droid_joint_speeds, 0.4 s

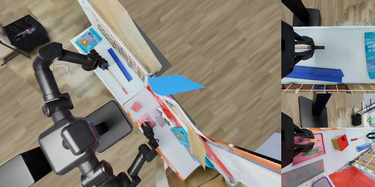R joints -1 -44 14 -112 10 24 75, 362 -197 16, 3 58 -82, 100 -6 0, 17. L joints 44 110 10 -111 -158 -31 43, 349 471 27, -1 9 -100, 100 9 0, 16. Camera 418 -52 1194, 6 10 -99, 84 -55 0

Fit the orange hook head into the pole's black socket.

[0.00, -0.02, -0.03, -0.06, -0.01, 0.06, 0.03, 1.00, -0.39, -0.13, -0.26, -0.18, -0.03, -0.15, 0.09, 1.00]
